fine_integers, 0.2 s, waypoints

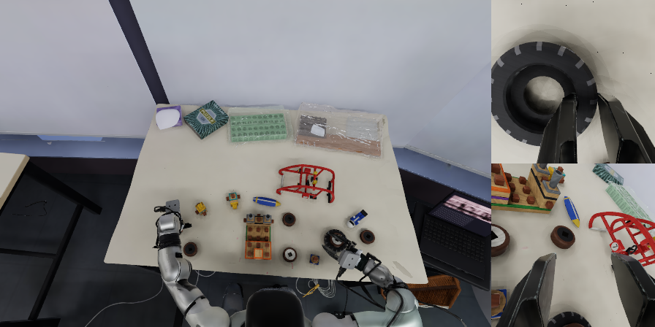R 265 -208 136, 60 74 -29, 75 -41 52, 43. L 324 332 25, 24 7 -97, 26 -97 0, 16. Camera 71 60 1021, 48 2 -88, 4 -100 0
26481,-20775,13599,-17778,-15923,-17413,4274,32443,33217,2524,-30526,-4049,-3937,1579

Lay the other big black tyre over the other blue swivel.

28009,-15225,13970,-16135,-14734,-16038,4148,32306,33045,5783,-30994,-3709,-4447,300
